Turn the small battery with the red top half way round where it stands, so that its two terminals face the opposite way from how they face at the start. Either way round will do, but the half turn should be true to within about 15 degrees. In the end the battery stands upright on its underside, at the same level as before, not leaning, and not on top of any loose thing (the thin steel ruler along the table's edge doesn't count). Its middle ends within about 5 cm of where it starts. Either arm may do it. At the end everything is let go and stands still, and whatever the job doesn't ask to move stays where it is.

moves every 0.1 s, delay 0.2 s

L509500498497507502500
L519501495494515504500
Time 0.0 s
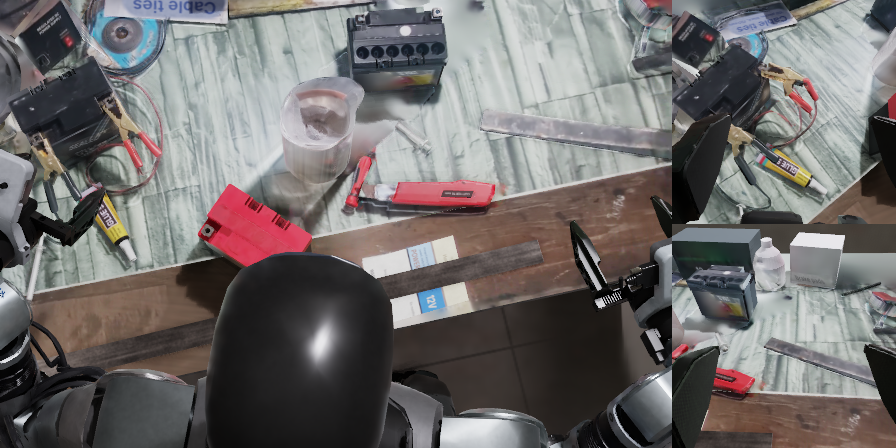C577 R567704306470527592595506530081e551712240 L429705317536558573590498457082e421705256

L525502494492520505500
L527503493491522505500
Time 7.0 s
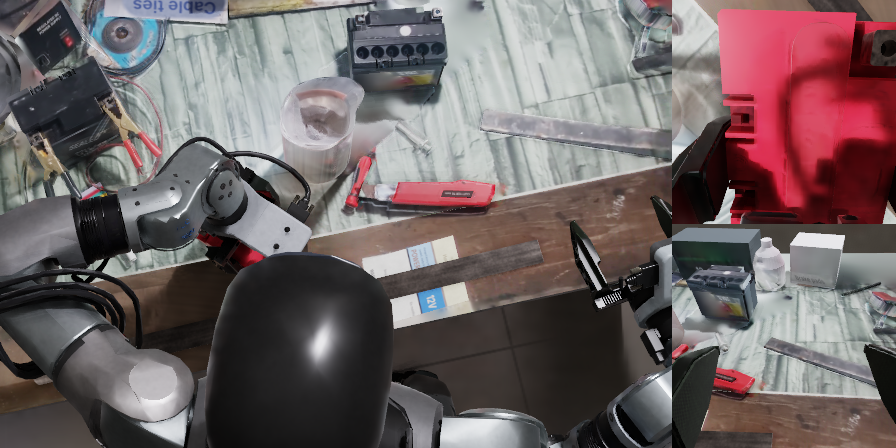C577 R567704306470527592595506530081e551712240 L475735304521596484446498416069e426682290

L501498500
hold
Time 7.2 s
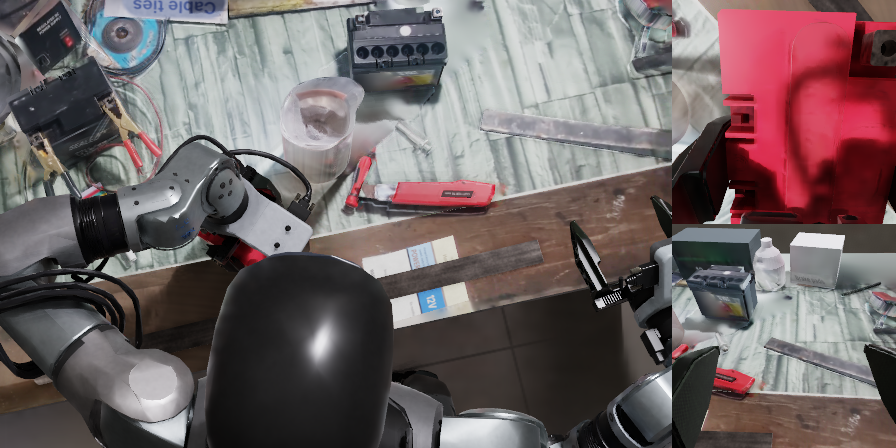C577 R567704306470527592595506530081e551712240 L476734304522596484446499416069e426681290

hold
hold
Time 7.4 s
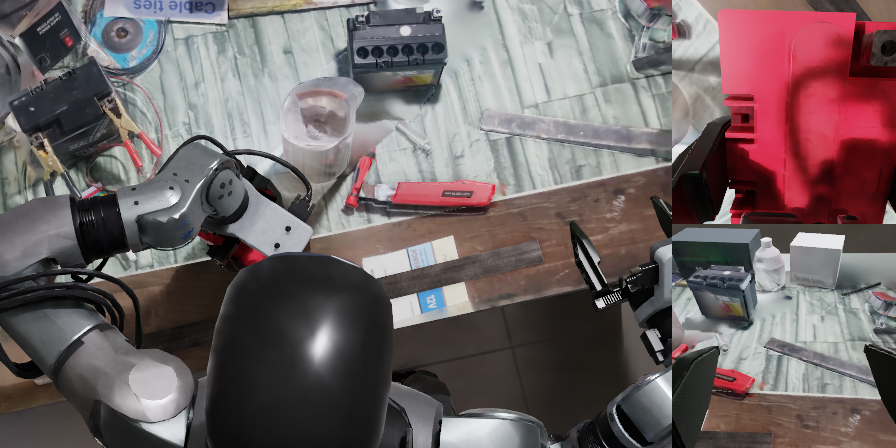C577 R567704306470527592595506530081e551712240 L476734304522596484446499416069e426681290

hold
L499498500500508500490
L499495499500516500490
L499495499500522500490
L497497500501523501490
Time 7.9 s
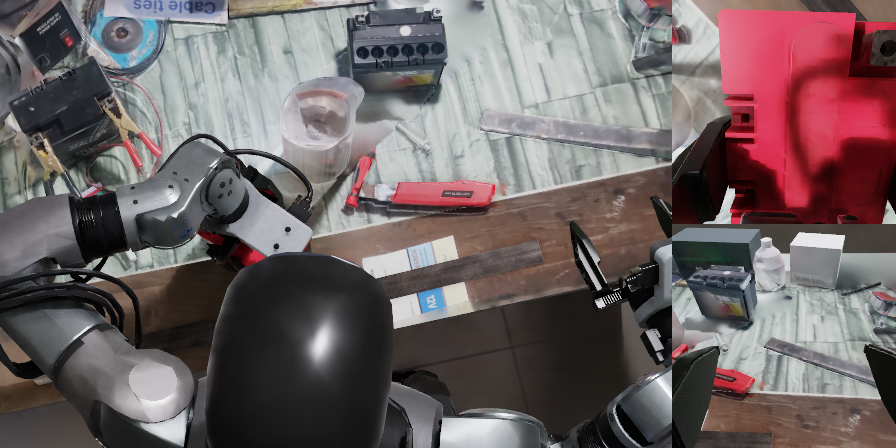C577 R567704306470527592595506530081e551712240 L476733304522596484444499417069e426681290

L497500499500523501490
L498501499500524501490
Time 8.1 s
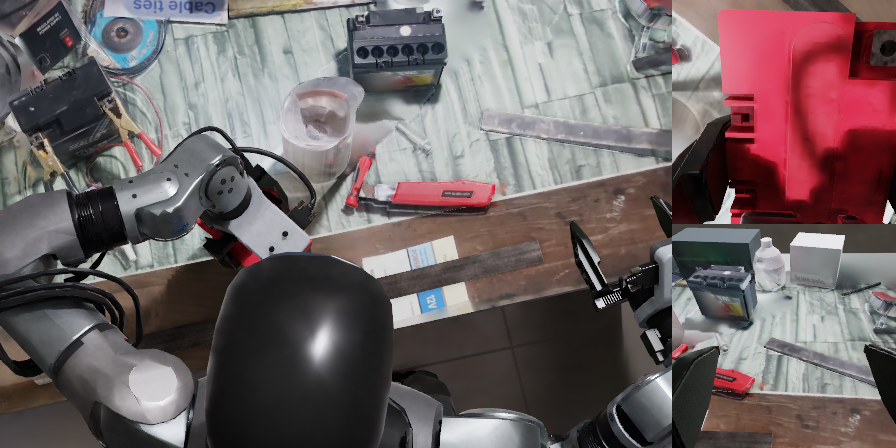C577 R567704306470527592595506530081e551712240 L476732304521596481433500426069e426680291

L498502499500523500490
L497502499500523500490
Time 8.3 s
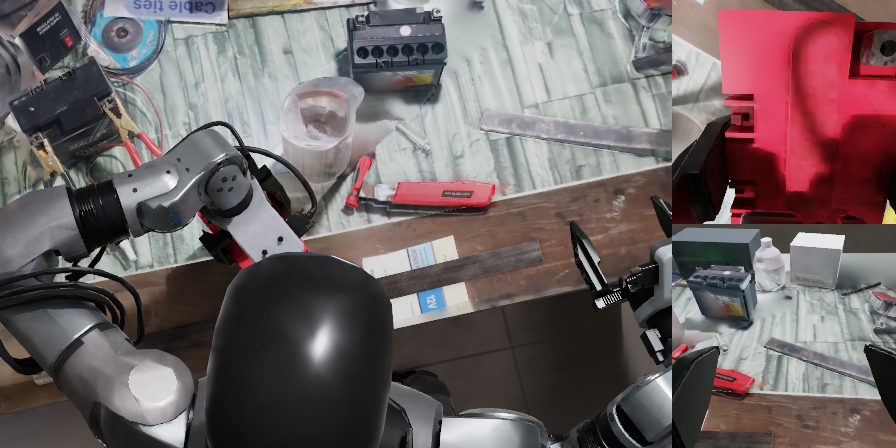C577 R567704306470527592595506530081e551712240 L476731304517596479423500436069e427680291

L497502499500523501490
L498502499500523501490e508493508
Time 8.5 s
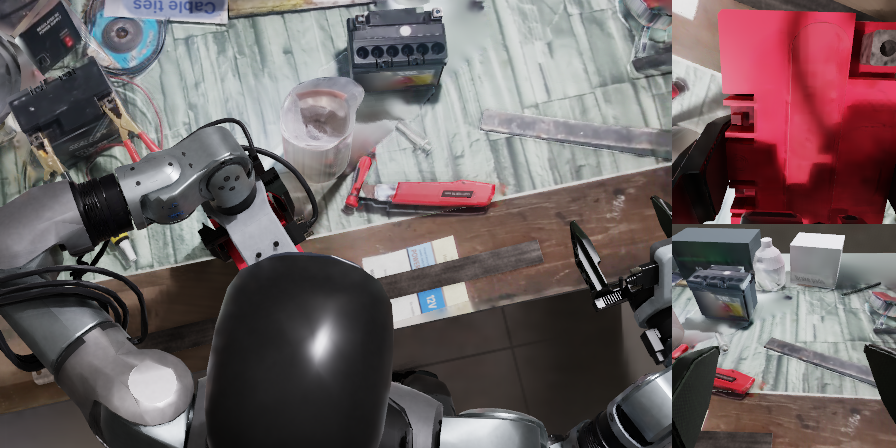C577 R567704306470527592595506530081e551712240 L476731304514596476413500451069e428680292

L498501499500523500490e509491509
L496502498498522501490
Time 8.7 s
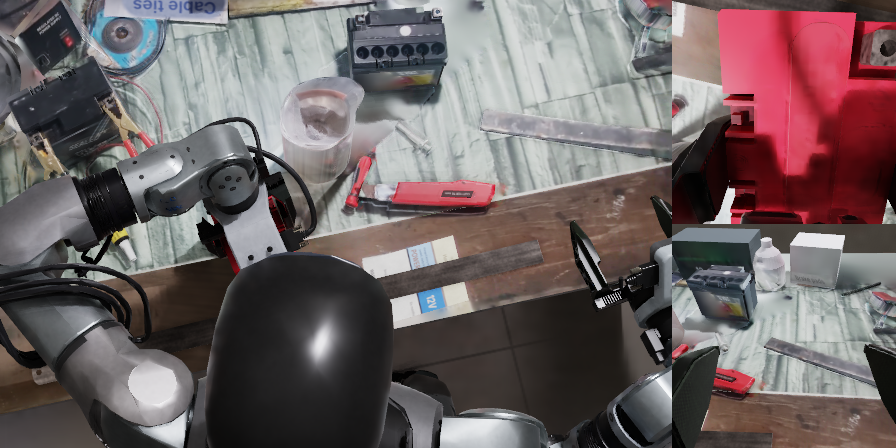C577 R567704306470527592595506530081e551712240 L475731303510596475407500464069e429680293

L497504495496522500490
L498503497498523500490
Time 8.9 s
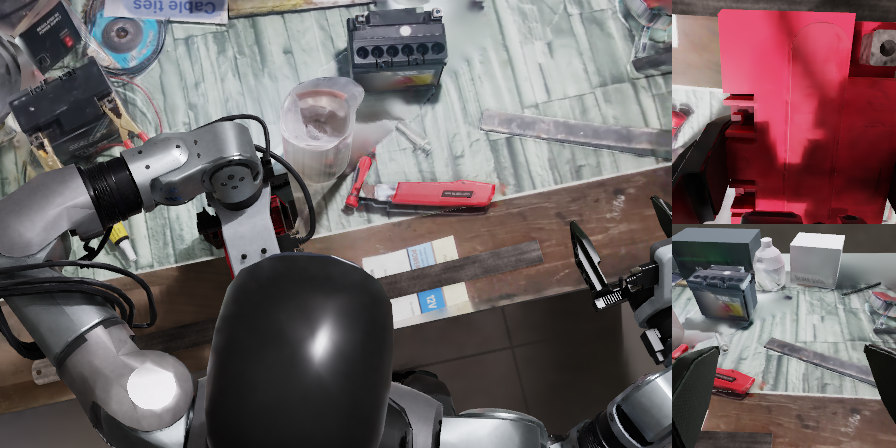C577 R567704306470527592595506530081e551712240 L475731304505597476403500478069e431678295

L497501500499522501490
L497501500500522501490e512491509
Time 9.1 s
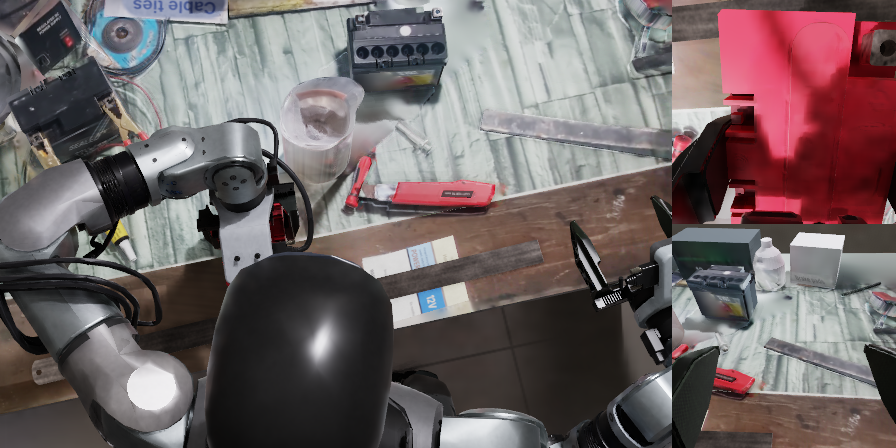C577 R567704306470527592595506530081e551712240 L475732303503596474401500488069e432679296

L497501499499522500490e512489509
L496502498499522501490
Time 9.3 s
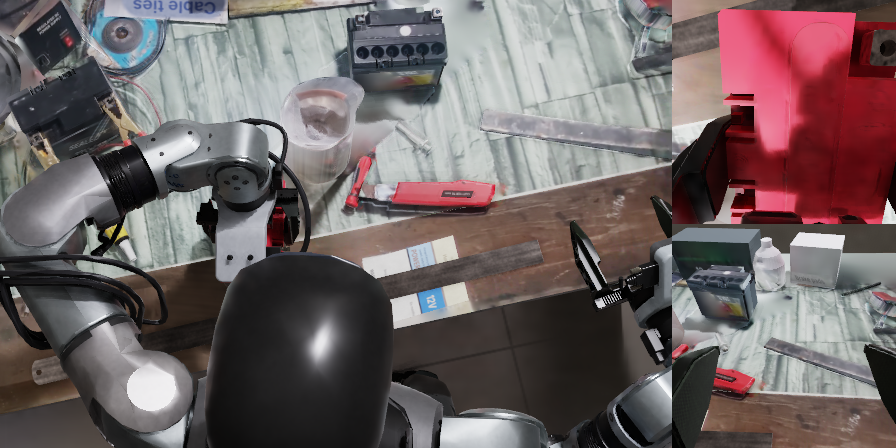C577 R567704306470527592595506530081e551712240 L474731303498597474400500506069e434678297

L496504496497522501490
L497503498498522501490
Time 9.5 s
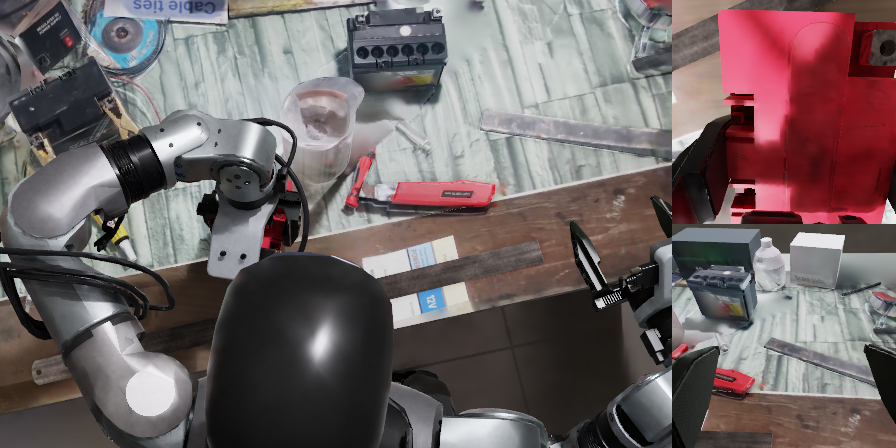C577 R567704306470527592595506530081e551712240 L474731304495597476402500521069e436676299

L497501501499522501490
L496501501500522501490e514491506
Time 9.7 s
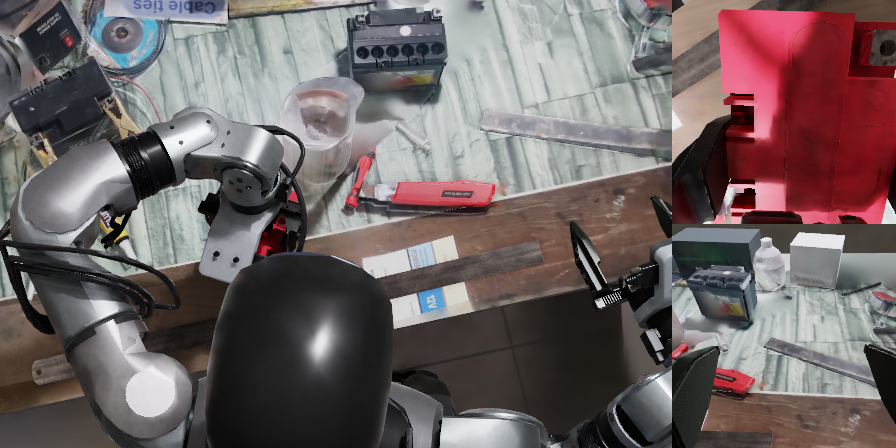C577 R567704306470527592595506530081e551712240 L474732303492596475405500531069e438676299

L496501501500522501490e514489506
L495502500499522502490
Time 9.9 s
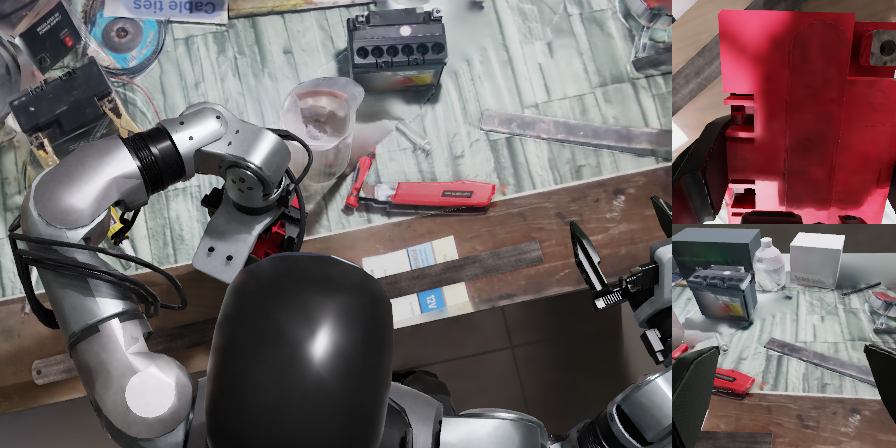C577 R567704306470527592595506530081e551712240 L474732303488597477412500547069e441676301

L495504498498522502490
L496502500498522501490
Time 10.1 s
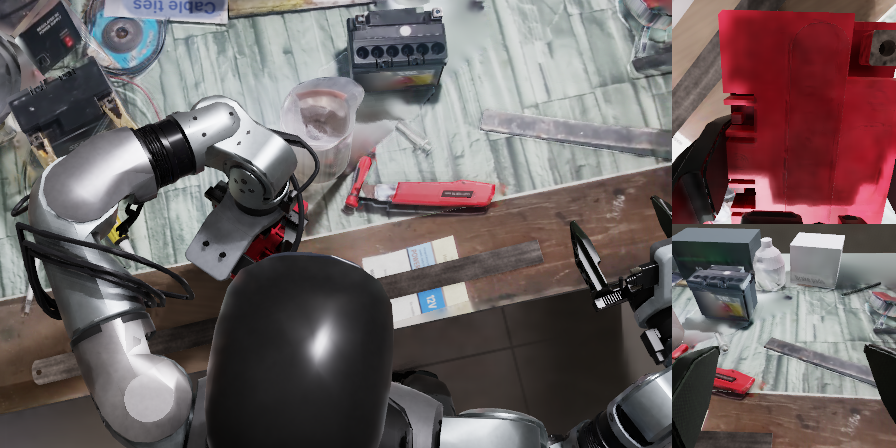C577 R567704306470527592595506530081e551712240 L473731304484597480420499560069e443674302

L497500502499521501490
L498500502499521501490e512496503
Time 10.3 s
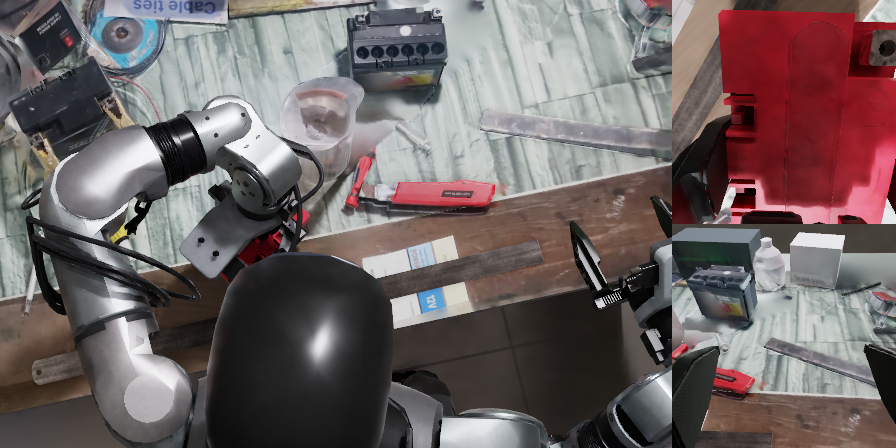C577 R567704306470527592595506530081e551712240 L473732303482596481427499568069e445674302

L497501501500522501490e511497503
L496501502500522502490
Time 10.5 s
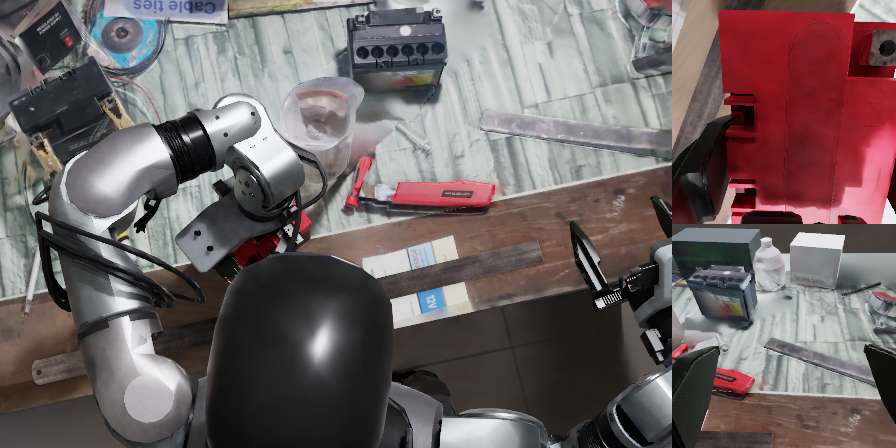C577 R567704306470527592595506530081e551712240 L473732304479596484437500578069e447675303

L495502501500522502490
L497501501499522501490
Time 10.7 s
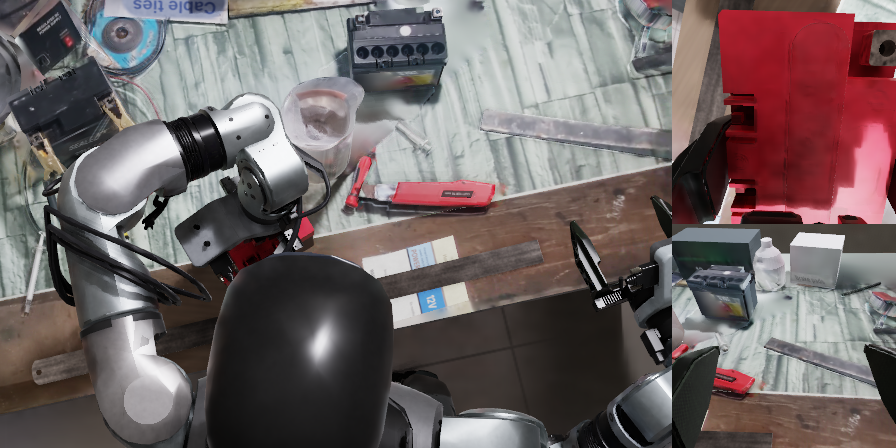C577 R567704306470527592595506530081e551712240 L473731304477597488452500587069e449674304

L497501502499523501490
L494502505501524503490
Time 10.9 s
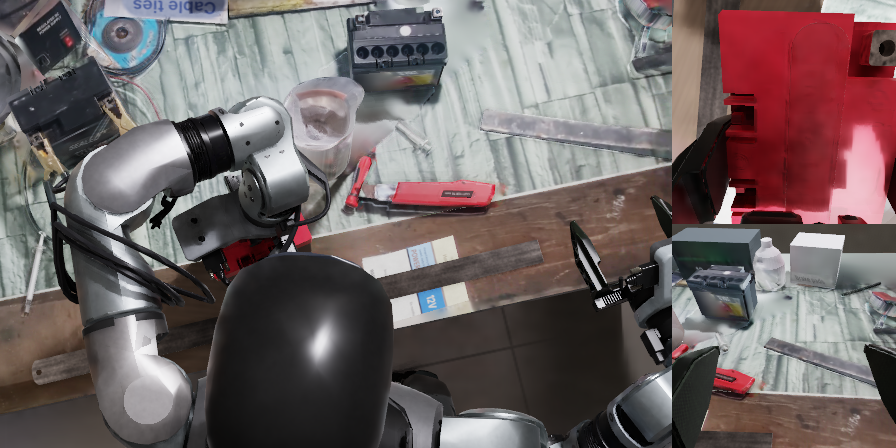C577 R567704306470527592595506530081e551712240 L473732304476596490460499592069e450674304

L491504504501523504490
L492502503500523504490
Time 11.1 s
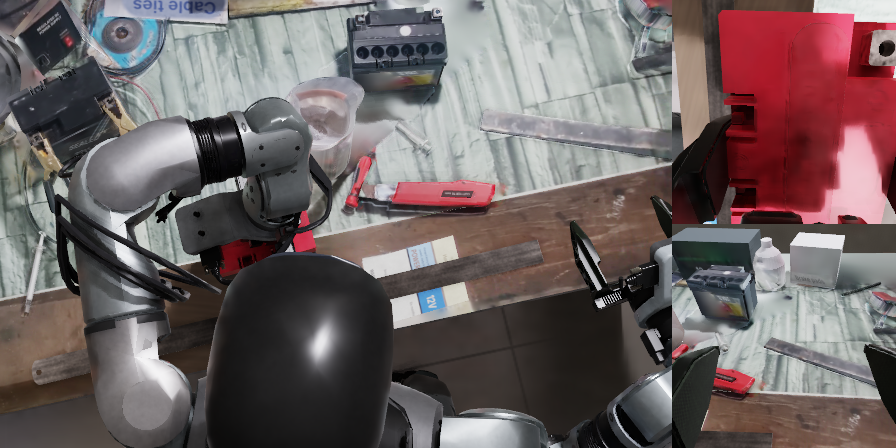C577 R567704306470527592595506530081e551712240 L474731304477597494477501597069e453669304

L494500503500523503490
L495500505501523503490
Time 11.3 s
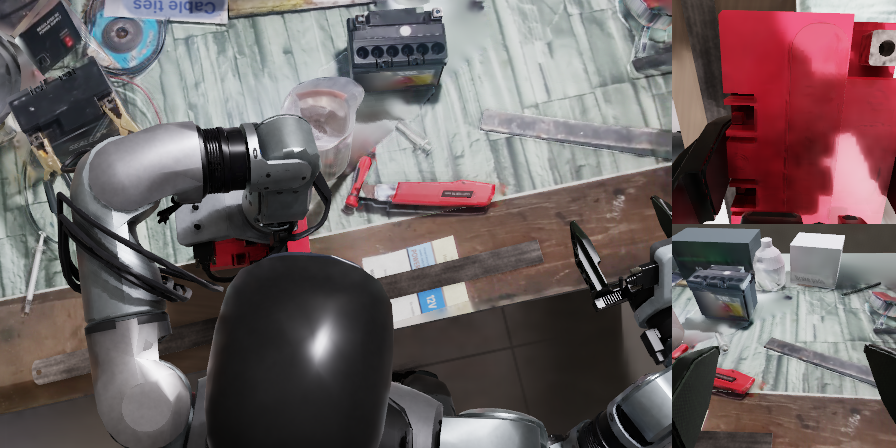C577 R567704306470527592595506530081e551712240 L473732304476597497491501600069e454668304

L495500506502523503490
L496500507503523503490e503481497
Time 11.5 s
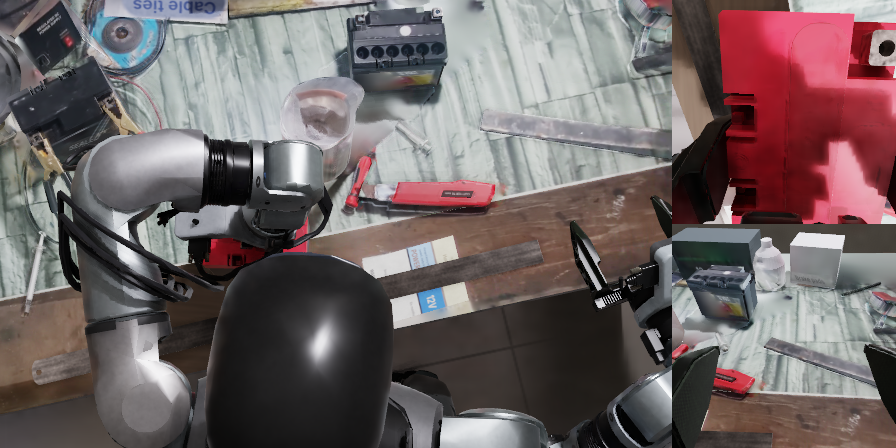C577 R567704306470527592595506530081e551712240 L473732304475597499506502600069e454667304

L496502507503523502490e504477496
L495506504501522502490
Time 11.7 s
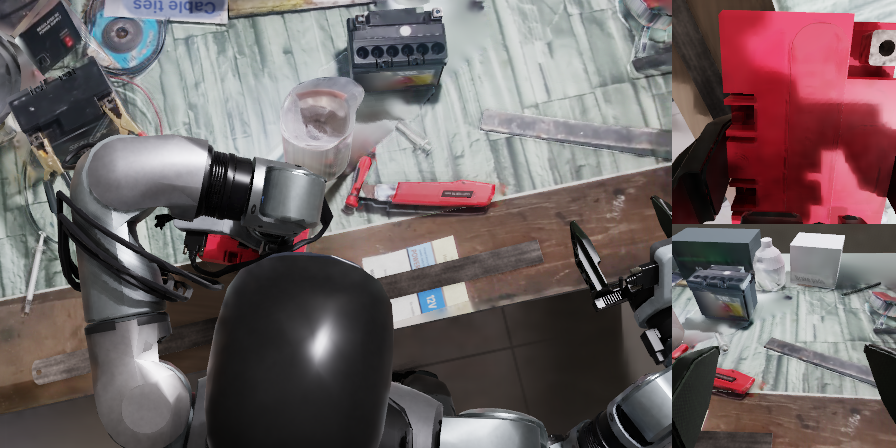C577 R567704306470527592595506530081e551712240 L473732304475597502517502599069e454667304

L494510501499522503490
L495510501499522503490
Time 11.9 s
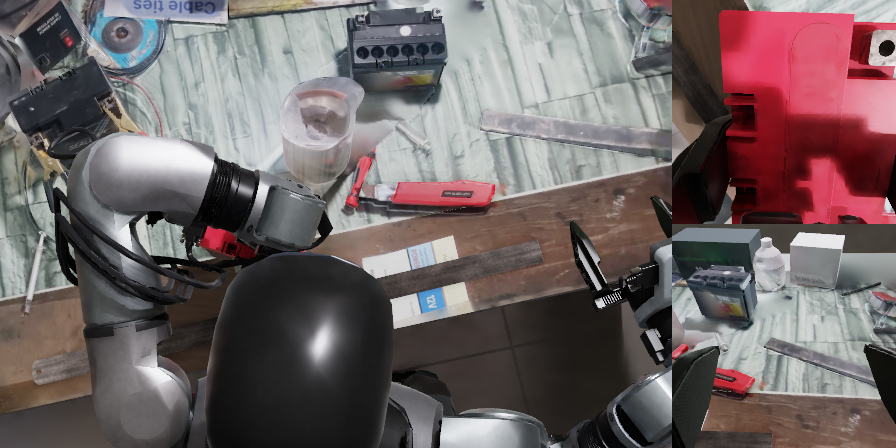C577 R567704306470527592595506530081e551712240 L474731306476597509531499595069e455662303

L495511504500514502490
L495514504500506501490
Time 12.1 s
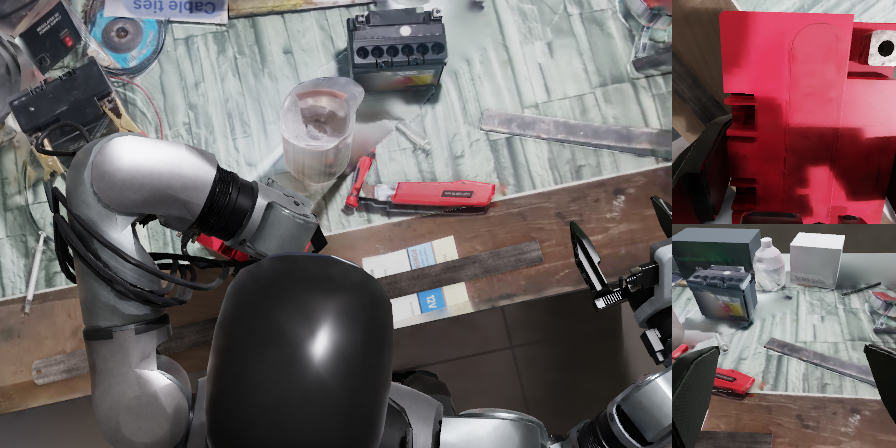C577 R567704306470527592595506530081e551712240 L474732305477597512548501588069e456659302

L492512502
L493510503501499503490e511497499
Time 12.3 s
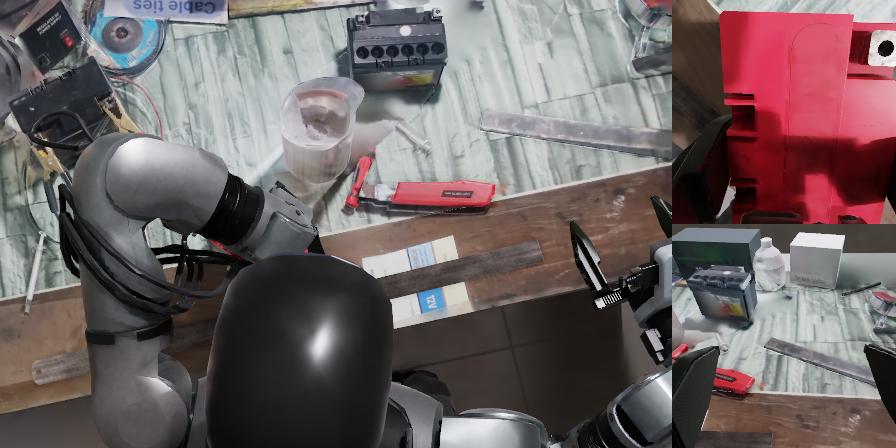C577 R567704306470527592595506530081e551712240 L474734305480597514556500583069e458656301

L494508505502498502490e513495498
L494508504501497502490
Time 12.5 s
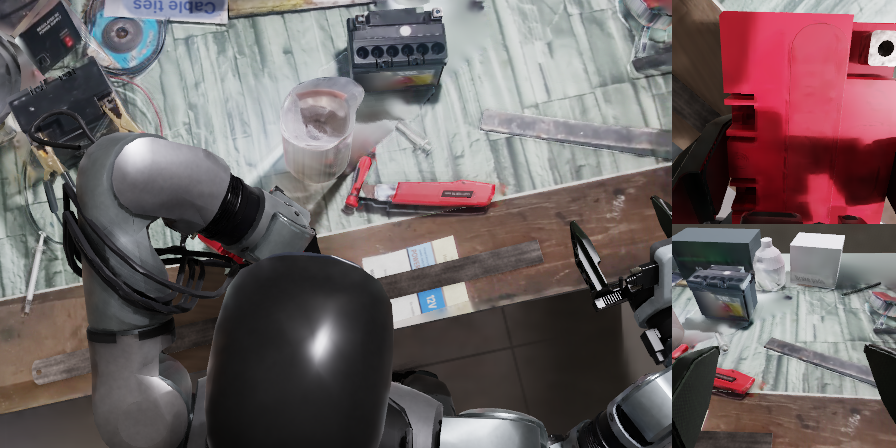C577 R567704306470527592595506530081e551712240 L474736305479597513557501582069e459656302

L491507504500497502490
L491506504500498503490
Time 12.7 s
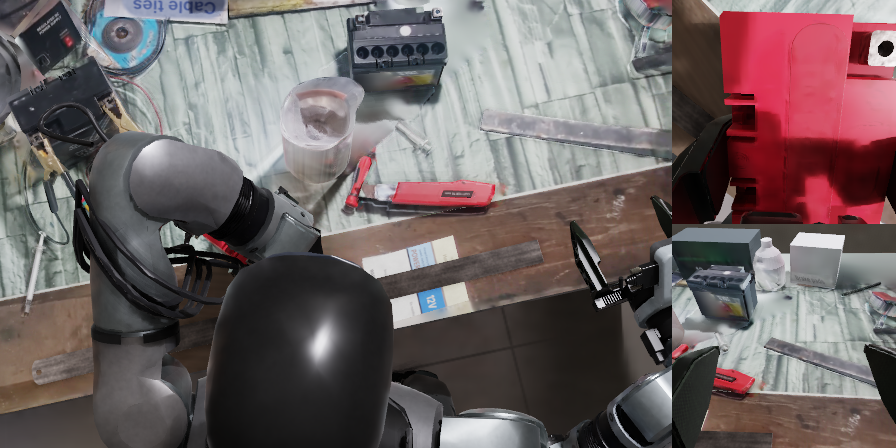C577 R567704306470527592595506530081e551712240 L475737305480597515558499582069e462655301

L493507504501498502490e509499499
L493507505501498502490e511498498
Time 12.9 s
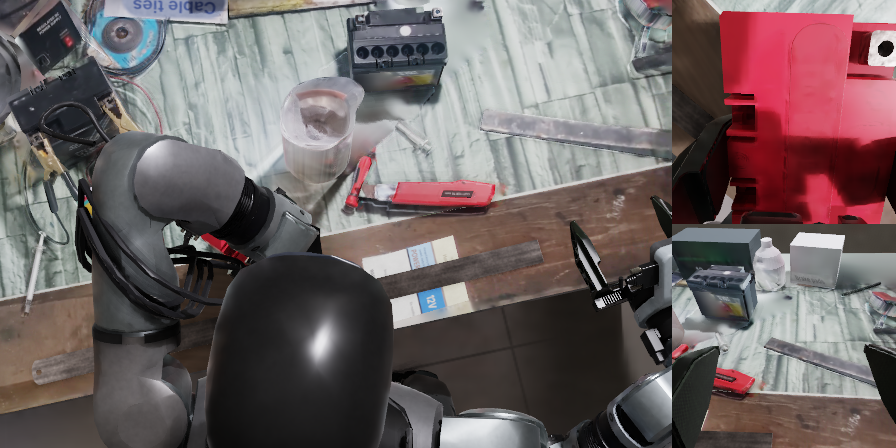C577 R567704306470527592595506530081e551712240 L474738305480597513557500582069e462656301

L492505505501498502490
L492505505501497502490
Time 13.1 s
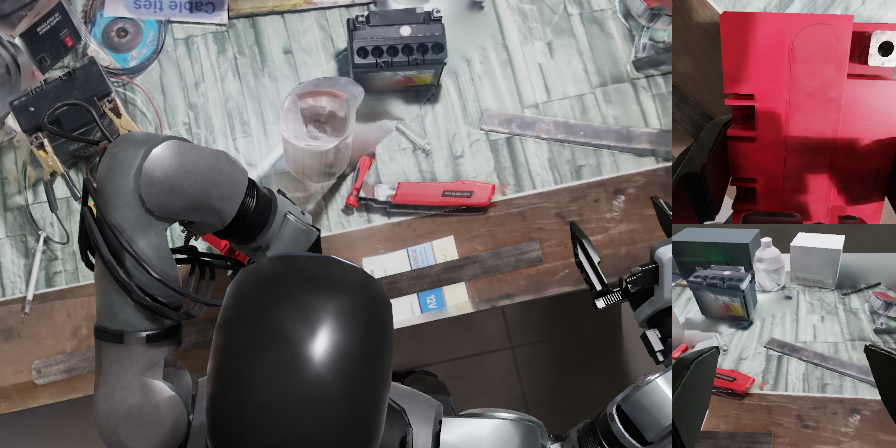C577 R567704306470527592595506530081e551712240 L474738305480597513557501582069e463655301

L492505503501498503490
L492504504501498503490
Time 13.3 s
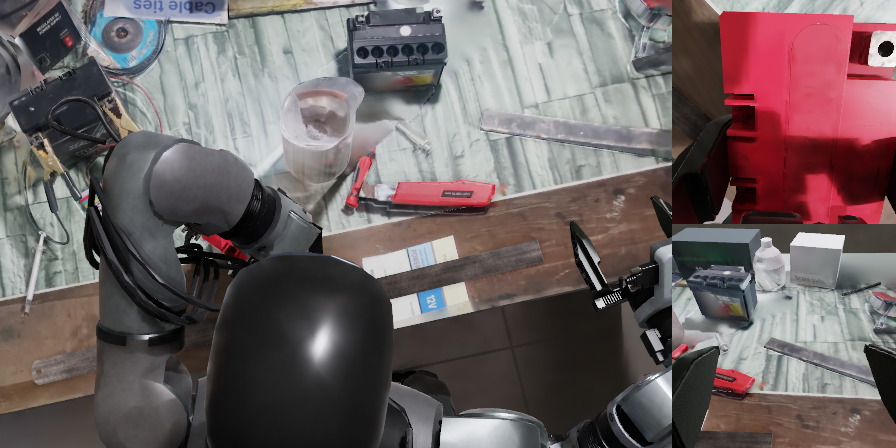C577 R567704306470527592595506530081e551712240 L474738305480597514557500582069e464654301

L492504504501498502490
L492504504
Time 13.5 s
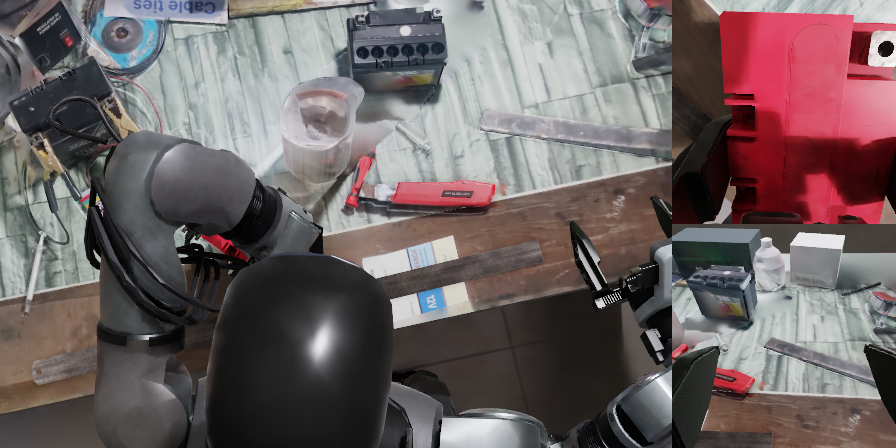C577 R567704306470527592595506530081e551712240 L474738305479597514557500582069e465654301

L493504503
L493504503
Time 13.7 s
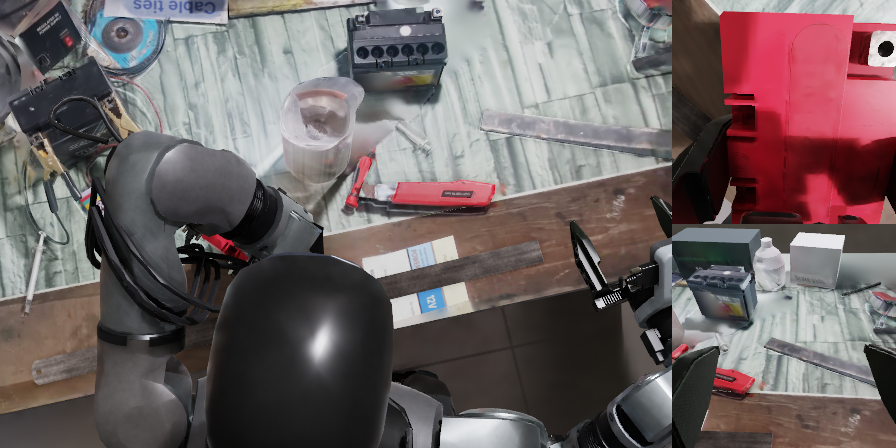C577 R567704306470527592595506530081e551712240 L474738305479597514557500582069e465654301

L493504503501498502514
L493504503501498502514
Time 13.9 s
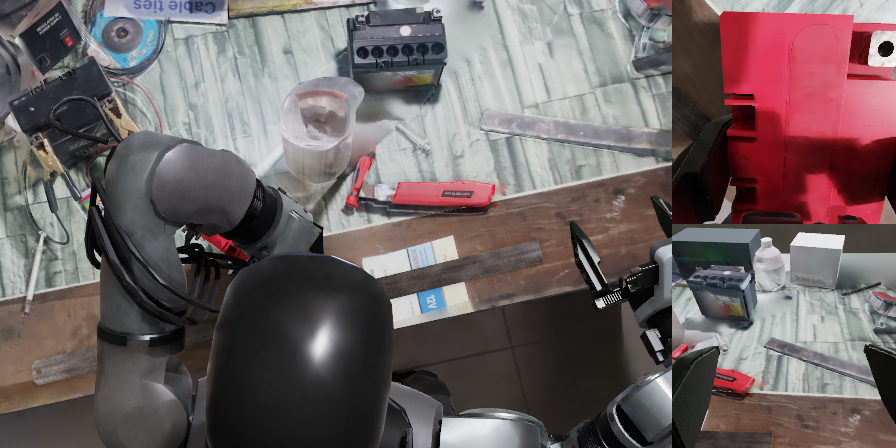C577 R567704306470527592595506530081e551712240 L474738305479597514557500582069e465654301

L493504502500499502511
L495504497
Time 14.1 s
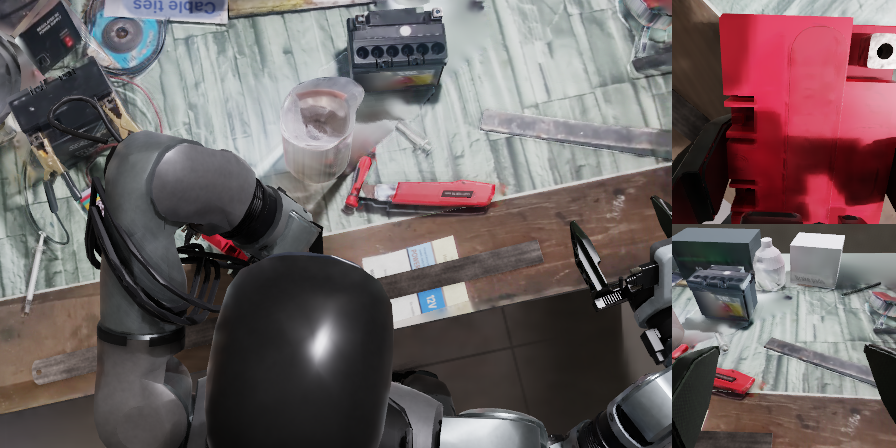C577 R567704306470527592595506530081e551712240 L474738306479597515556499583075e465654301

L497503498
L498502500
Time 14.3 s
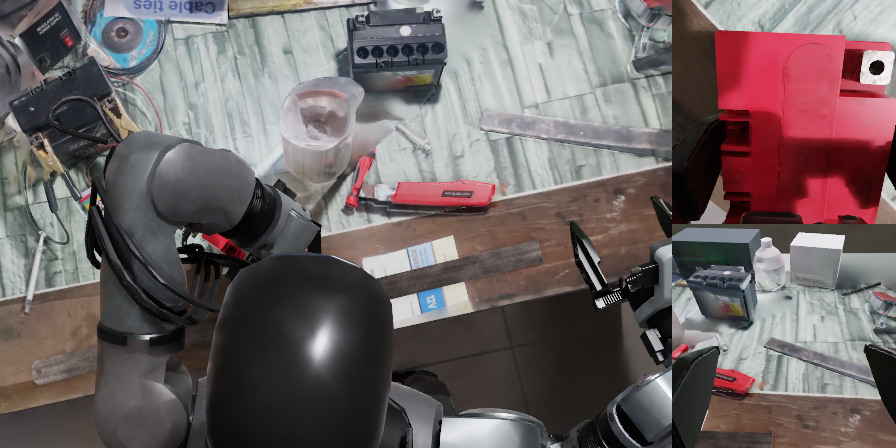C577 R567704306470527592595506530081e551712240 L473739307478596515556499583081e465655301

hold
L499487499500500501500
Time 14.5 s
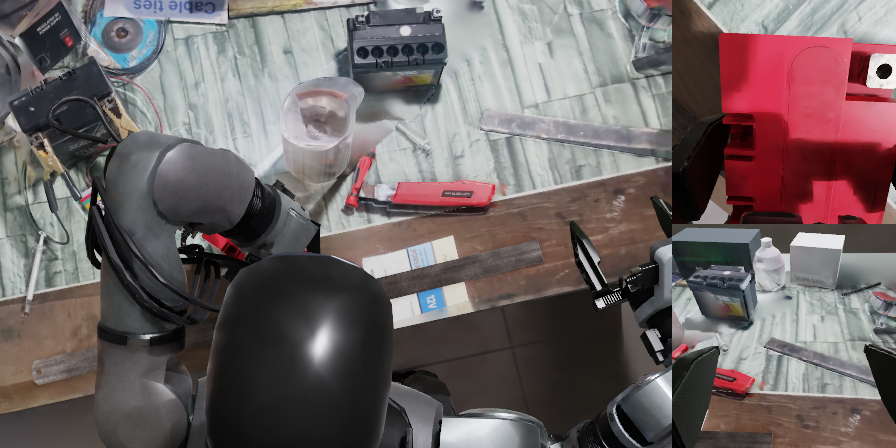C577 R567704306470527592595506530081e551712240 L473739306478596515556500583081e465655301

L500472499501500502500
L500462498
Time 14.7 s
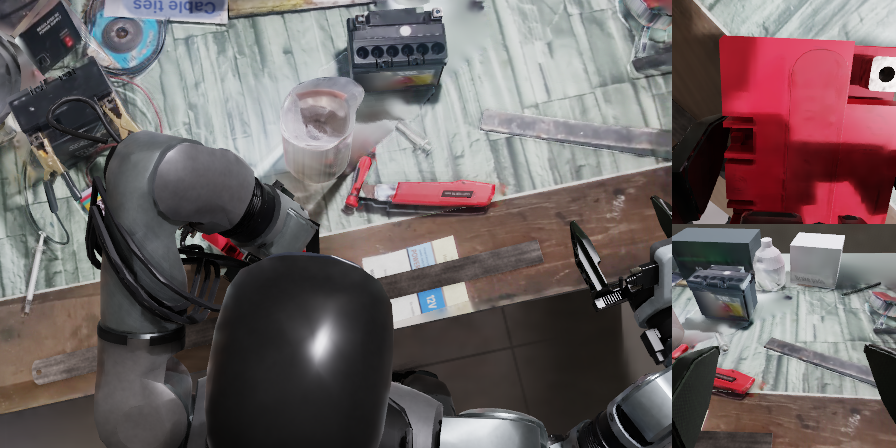C577 R567704306470527592595506530081e551712240 L472739307477596515556500583081e465654300

L499462496500499502500
L499459496
